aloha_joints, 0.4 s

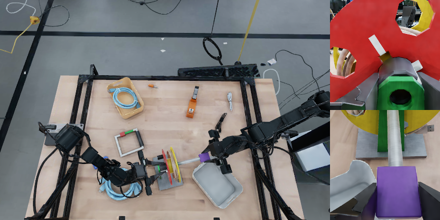R joints 23 62 31 -13 6 7, -103 -165 132, -18 70 -69, 97 23 -1, 34. L joints -35 124 44 82 -50 1, -149 16 125, 27 -96 0, -96 -27 0, 34. Camera -301 6 1029, 42 0 -91, 1 -100 0
[-0.609, 2.169, 0.770, 1.430, -0.872, 0.023, 0.43, 0.402, 1.089, 0.547, -0.223, 0.100, 0.129, 0.42]

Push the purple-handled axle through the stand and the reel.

[-0.610, 2.169, 0.769, 1.430, -0.872, 0.023, 0.21, 0.374, 1.266, 0.649, -0.142, 0.076, 0.106, 0.28]
